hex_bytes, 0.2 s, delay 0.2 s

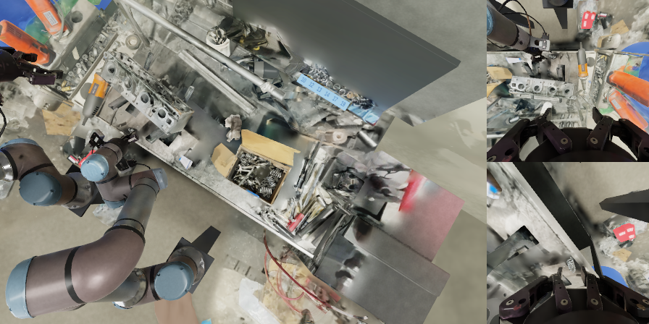R -473 1115 241, -3 85 53, -92 18 -34, 43. L -554 749 366, 28 86 42, -84 1 55, 88. Camera 1170, 0 99 12, 100 0 0

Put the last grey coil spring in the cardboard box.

805801805800800800813800800800800800800000
